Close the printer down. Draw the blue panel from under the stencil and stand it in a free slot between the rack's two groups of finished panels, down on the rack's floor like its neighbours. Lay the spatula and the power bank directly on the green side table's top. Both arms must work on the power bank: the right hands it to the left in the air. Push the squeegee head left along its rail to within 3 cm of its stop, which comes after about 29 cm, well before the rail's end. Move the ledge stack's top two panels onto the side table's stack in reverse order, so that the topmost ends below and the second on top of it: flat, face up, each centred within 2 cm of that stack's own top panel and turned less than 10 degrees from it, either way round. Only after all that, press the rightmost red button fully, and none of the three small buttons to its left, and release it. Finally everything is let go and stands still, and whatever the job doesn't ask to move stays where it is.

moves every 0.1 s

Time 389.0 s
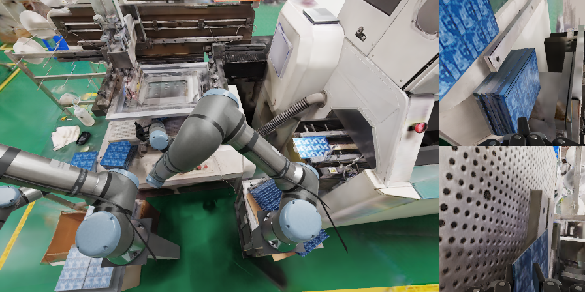C557 R412692422465546581481411543022 L325711351547544577523410538000

R500485498513500506491
R500484498516500507491
R500484498517500507493
R500484498517500507491
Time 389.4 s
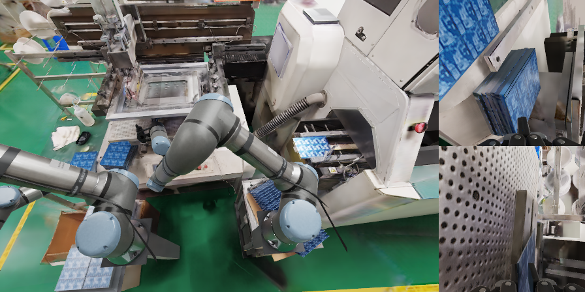C557 R412688422463534586486406532014 L325711351547544577523410538000

R501485498517500507492
R501487498515500506492
R501488498512500506493
R501491498508500504492
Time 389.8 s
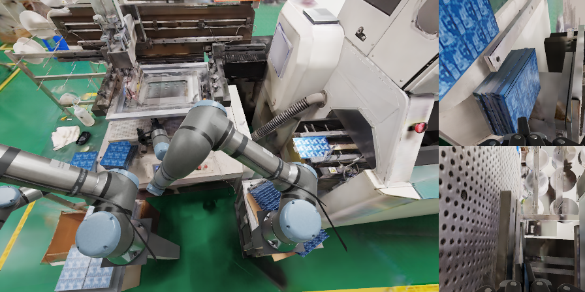C557 R412685421461521590491402519006 L325711351547544577523410538000

R500494498505500503493
R500496498503500502495
R500498499
hold
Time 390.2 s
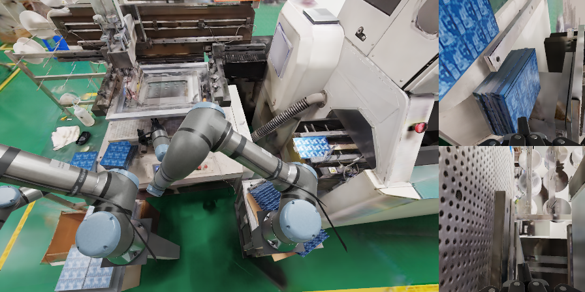C557 R412684421461518590493402516002 L325711351547544577523410538000

hold
hold
hold
hold
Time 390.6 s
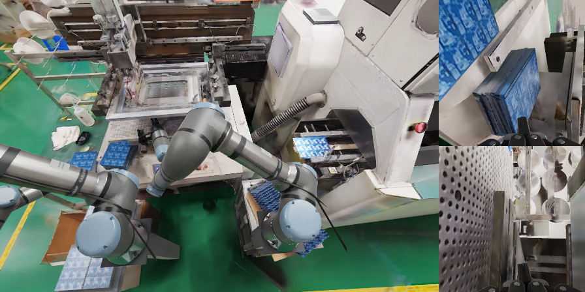C557 R412684421461517590493401516002 L325711351547544577523410538000

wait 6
R504499496
R508499492
R513498487
R515496485
R517496484
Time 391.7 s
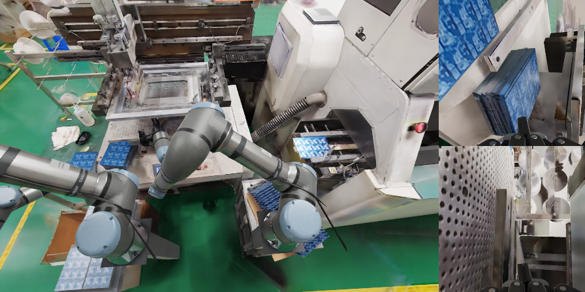C557 R415684419461517590493402516002 L325711351547544577523410538000

R518496483
R518496483501501500499
R518496483
R517495483
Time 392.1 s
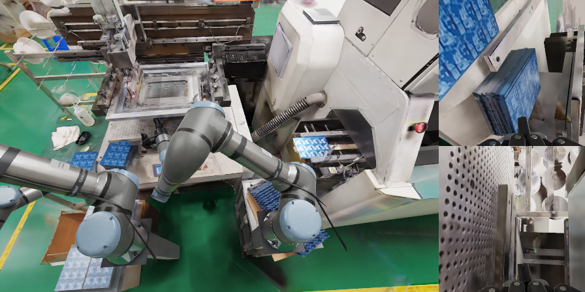C557 R419684415461517591493401516002 L325711351547544577523410538000

R517494483
R516494482
R516494482
R516493482
